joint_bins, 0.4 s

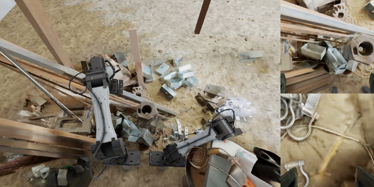R joints -69 146 51 12 -15 -80, 152 -397 143, 29 -1 -96, 20 -98 7, 70. L joints 13 77 98 -83 6 12, 277 177 667, 48 0 -88, 0 -100 0, 98. Camera -170 -1 1298, 55 3 -83, 3 -100 -2

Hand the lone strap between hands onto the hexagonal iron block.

117 132 107 151 129 102 196 128 128 128 128 128 128 255
